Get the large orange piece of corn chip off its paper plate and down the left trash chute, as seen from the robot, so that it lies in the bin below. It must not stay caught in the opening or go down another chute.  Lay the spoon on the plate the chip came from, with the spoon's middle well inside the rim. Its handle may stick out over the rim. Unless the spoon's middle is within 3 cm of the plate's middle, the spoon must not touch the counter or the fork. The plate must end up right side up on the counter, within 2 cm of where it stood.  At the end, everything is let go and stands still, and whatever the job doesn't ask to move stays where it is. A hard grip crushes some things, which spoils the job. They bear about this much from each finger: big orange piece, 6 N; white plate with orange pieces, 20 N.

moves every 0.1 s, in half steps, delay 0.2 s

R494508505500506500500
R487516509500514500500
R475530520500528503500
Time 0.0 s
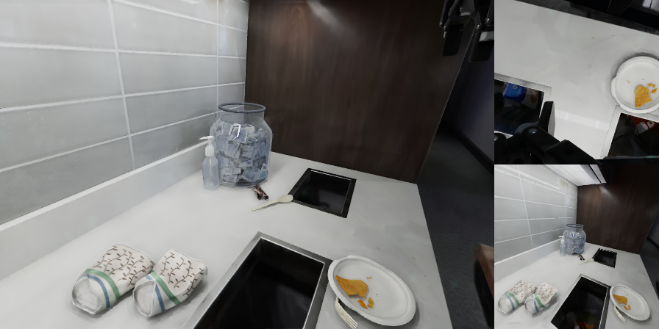C524 R586499352518598506474511404088e674437286

R462544530501538504500
R453554537499548506500
R448562540499554506500
R443564541499556506500
R442564542499558506500
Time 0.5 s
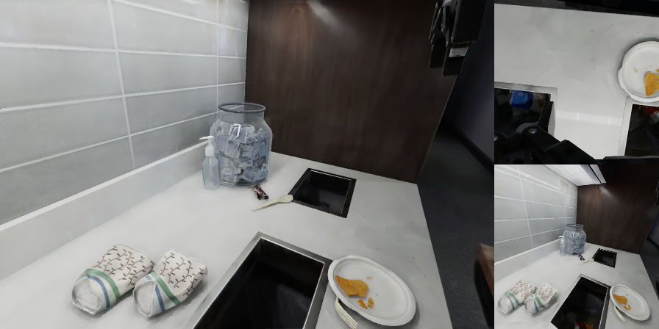C524 R581506356517598503454511412088e669435289

R442562542499558506500
R439560542499558506500
R437556543502558506500
R436554544502558506500
R436554544502558506500
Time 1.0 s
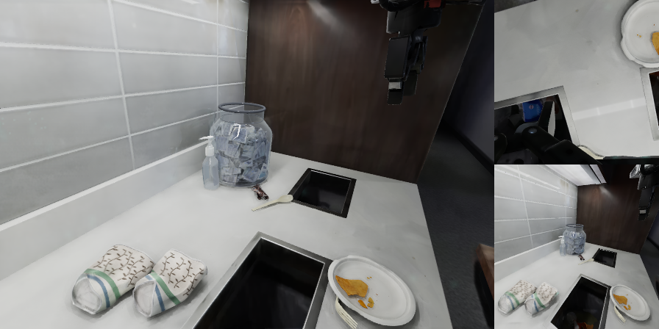C524 R572520363514599497426509433088e657432295

R434554545501560504500
R435554547501560504500
R433554548501560504500
R433554548501558504500
R433556548501558504500
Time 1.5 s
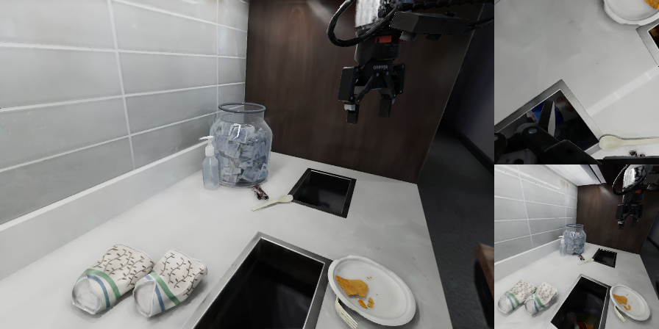C524 R562531371510599494407507464088e647432303

R433556548502558506500
R433556548504558505500
R432556546502558503500
R432558546502560503500
R431558548502560503500
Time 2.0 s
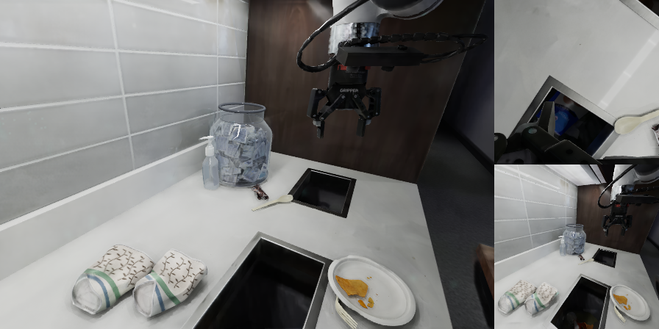C524 R553543378506600494400506498088e637434312

R432560549502560503500
R432560549502558503500
R432560549502558503500
R433558551502558503500
R433558551504558502500
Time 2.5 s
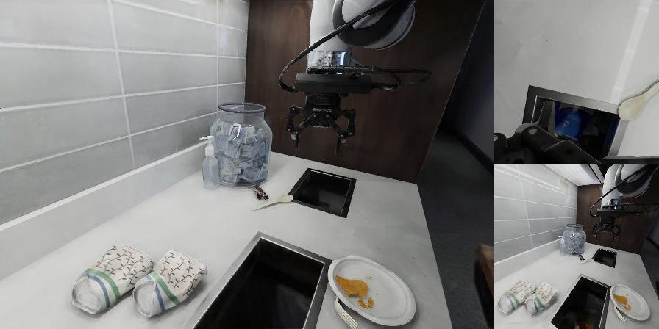C524 R542556386502600495407504537088e626438322

R431560552504558502500
R431560552506558501500
R448544540504540499500
R452540540504536499500
R458534540504536499500
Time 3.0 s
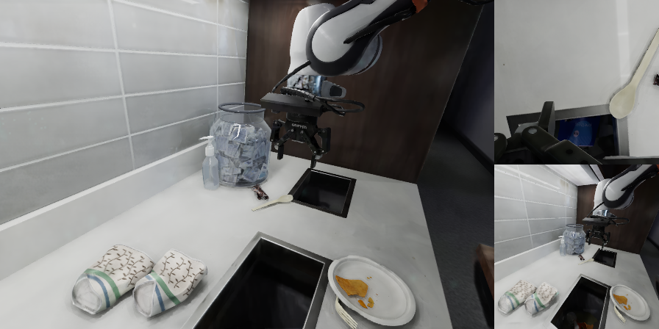C524 R533566392500600496423502563088e617444329

R460532541506536498500
R467522533504526499500
R469520529504522499500
R473518527504520499500
R475516528504520499500
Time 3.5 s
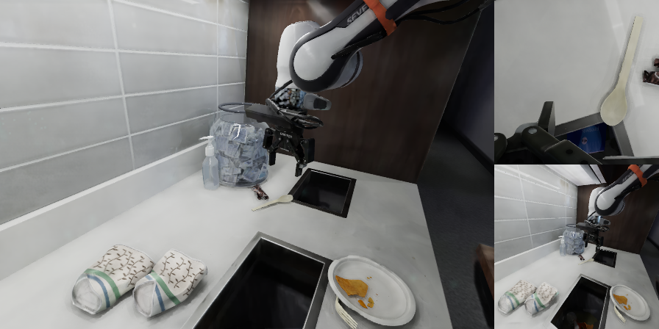C524 R528572397500600497436502577088e611449333

R476516525504518499500
R478512524504514499500
R479512522504514499500
R479512522504514499500
R479512522504514499500
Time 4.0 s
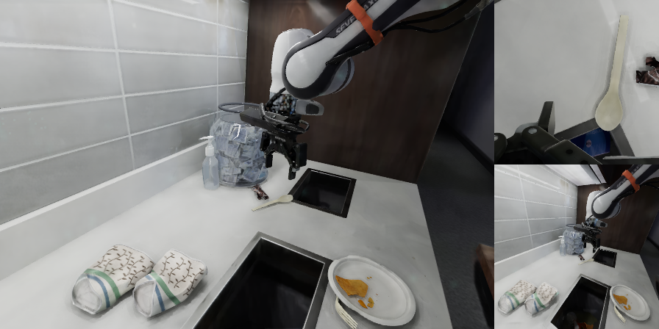C524 R526575398500600498443502582088e608451334

R482508520504510499500
R486504518504508499500
R487500517504506499500
R489498515
R489498513
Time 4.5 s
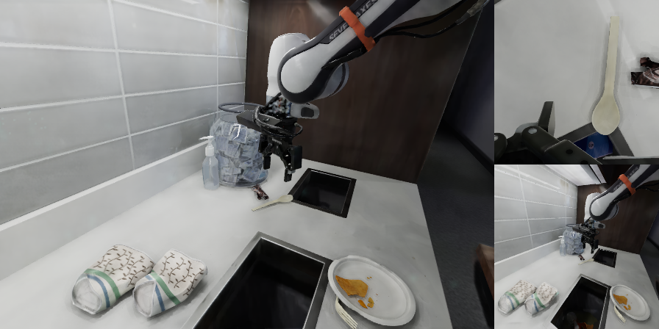C524 R524576400500600498447502585088e606453335

R491498511
R493500510
R496500508
R499502506
hold
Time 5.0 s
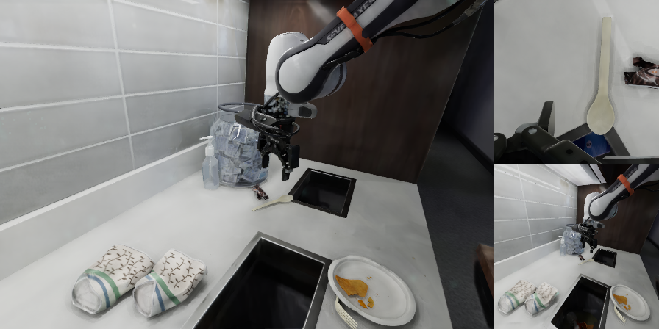C524 R523576401500600500448500585088e605454335

hold
hold
hold
hold
R503522500500500500460
R502546503500500500460
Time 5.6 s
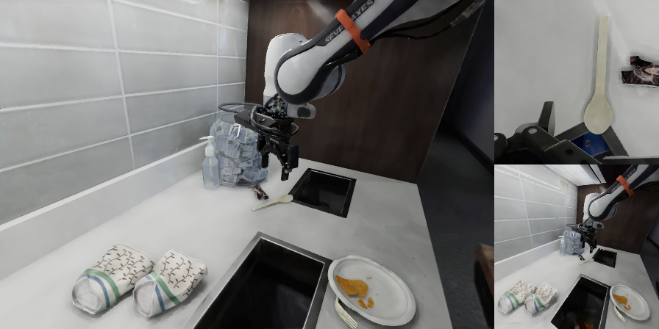C524 R523576401501600500448500586087e604455336

R504572505500500500460
R504584505500502500460
R504568505498502501460
R501556504500502503467
R499544506500502503477
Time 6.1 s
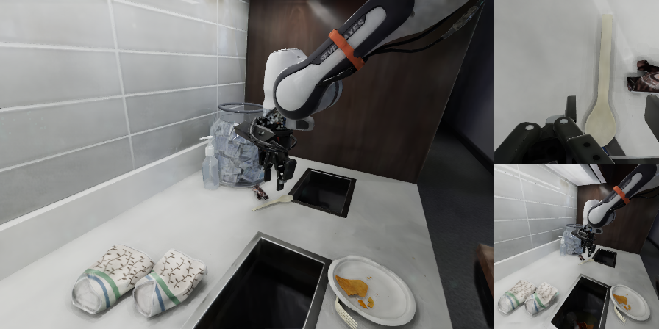C524 R524588402502600500449501586042e602458338

R498536504500502503486
R498532504
R497528502
R495524504
R495522504
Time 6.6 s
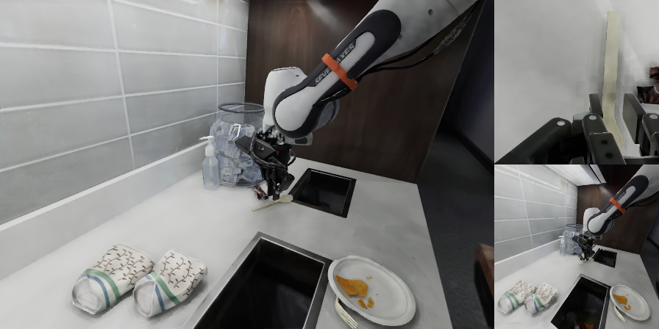C524 R524595403501600501449500586023e599462340

R495520504
R497520502
R497518502
R497512502
R497506502
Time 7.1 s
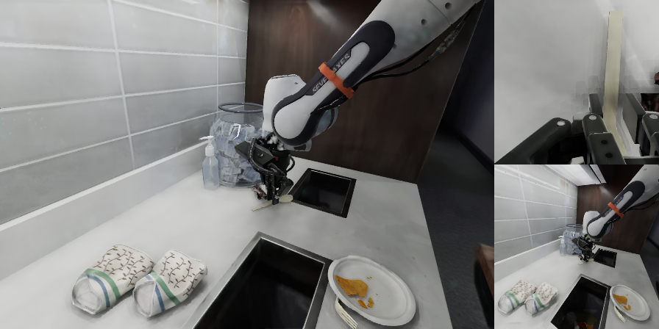C524 R524598403502600501449500586023e598464341

R496502501
hold
hold
hold
hold
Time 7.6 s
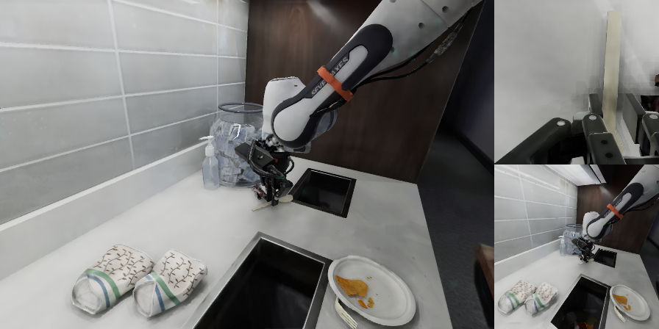C524 R524599403501600501449500586023e598464341

hold
hold
hold
hold
R500500500500500500477
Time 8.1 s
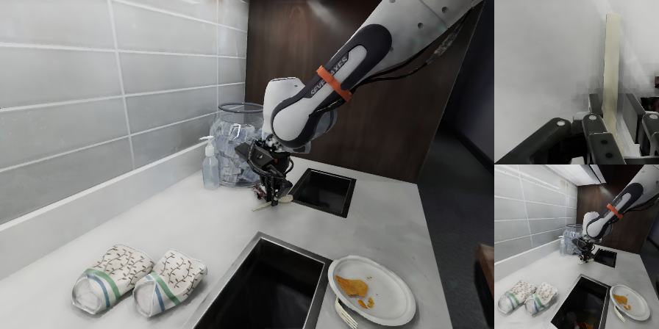C524 R524599403500600500450500587023e598465341

R500500500500500500477
R500500500500500500481
R500500500500500500490
R500500500500500500490
R500500500500500500490
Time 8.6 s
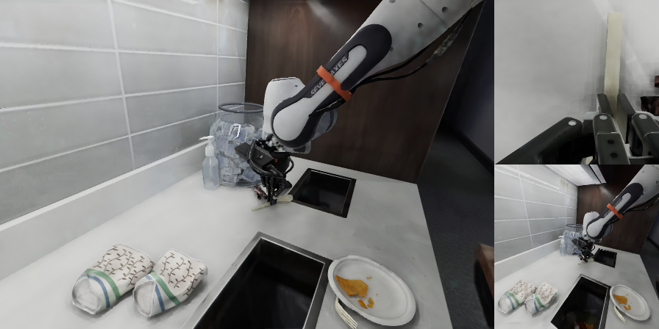C524 R523598404500600501450499587011e599463340

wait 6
R500472500
R502442499
R513414483498486501490
R530392466497474500490
R551404444496462498490
R567426425493454497490
R576450413493450497490
R579466411495448496490
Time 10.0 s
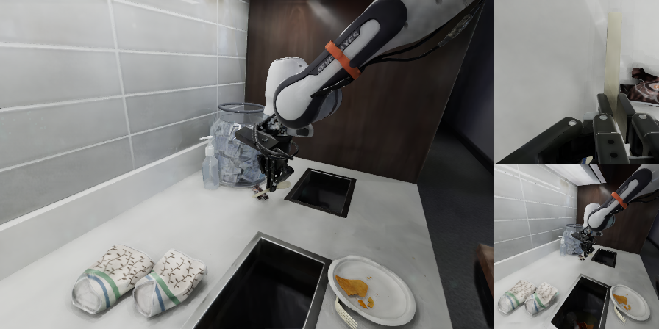C524 R523585402497600501437498577011e603457338

R577472412496446498490
R575474416497446500490
R575474419498446501490
R574474422498446501490
R571474421498446501490
